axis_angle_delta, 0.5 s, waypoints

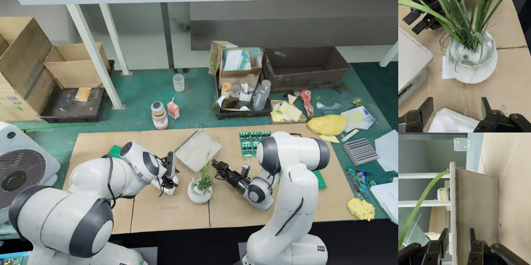R 470 -123 80, 72 69 -8, -6 -4 -100, 32. L 366 77 133, -4 -50 -86, -100 7 0, 70. Camera -84 -9 1210, 56 -3 -83, -5 -100 0

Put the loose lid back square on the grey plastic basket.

right position: -0.4 0.0 1.0; rotation: 0.18 -0.82 0.55 1.9; gripper: 0.0
left position: 0.0 0.0 0.0; rotation: 0.47 -0.64 -0.61 0.1; gripper: 7.0
